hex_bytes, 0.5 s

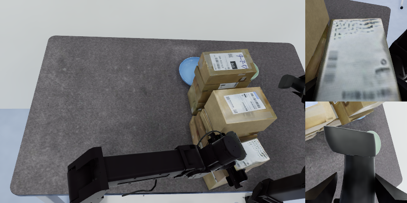R 554 581 473, -18 76 62, 27 -57 78, 47. L 342 692 255, 79 55 28, 32 2 -95, 73. Camera 911, 9 84 54, 99 -11 0

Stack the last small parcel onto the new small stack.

560747A14A7367D896F9078780A8537FE8007FEA55
